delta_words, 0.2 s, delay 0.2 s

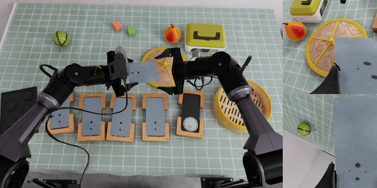R 69 640 362, -67 67 30, 9 48 -87, 94. L -29 643 362, 69 61 40, 22 34 -91, 73. Camera 872, 1 91 40, 100 -1 0

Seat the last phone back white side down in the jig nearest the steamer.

R left 17 up 2 tipnear 1 cw 5 tipright 11 open 1 L right 2 up 2 near 3 tipaway 9 cw 8 tipleft 5 close 14
